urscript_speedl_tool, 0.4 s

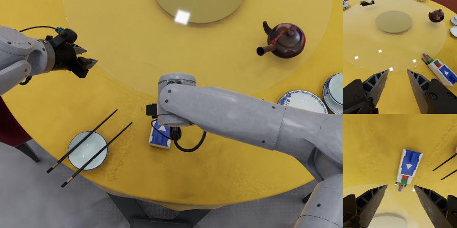R 7 803 268, -4 97 23, -100 -4 -1, 60. L -224 748 407, 42 79 44, 73 -1 -69, 43. Camera 940, 0 95 31, 100 0 0

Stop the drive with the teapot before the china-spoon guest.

halt
